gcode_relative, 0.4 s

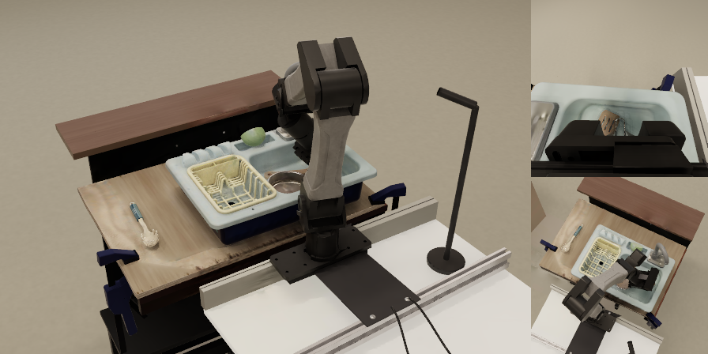R 214 -139 51, 6 -65 -76, -100 -7 -2, 17. Camera -832 593 911, 72 -40 -57, -49 -87 0

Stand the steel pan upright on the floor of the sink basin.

G91 G1 X-9.5 Y-2.6 Z-1.4 A0.0 B-0.5 C-5.1 S0.0
